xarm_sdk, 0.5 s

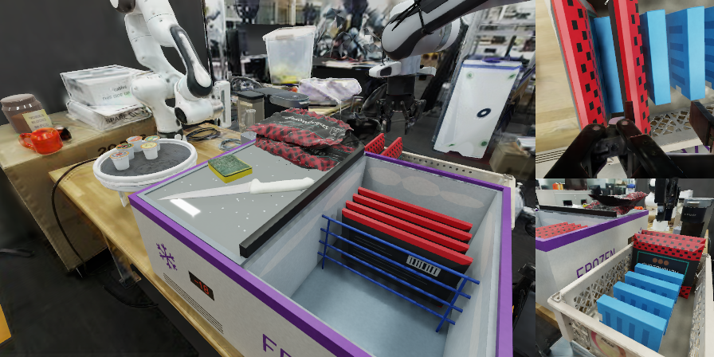R 622 -187 267, -14 -6 -99, -99 -7 14, 55. Camera 258 629 553, 68 -53 -50, -62 -78 -1
arm.set_servo_cartesian([621.6, -187.0, 266.9, 172.0, -2.7, -85.6])
arm.set_gripper_position(530)

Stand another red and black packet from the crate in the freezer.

arm.set_servo_cartesian([644.0, -192.7, 254.6, 170.8, 0.0, -78.3])
arm.set_gripper_position(533)
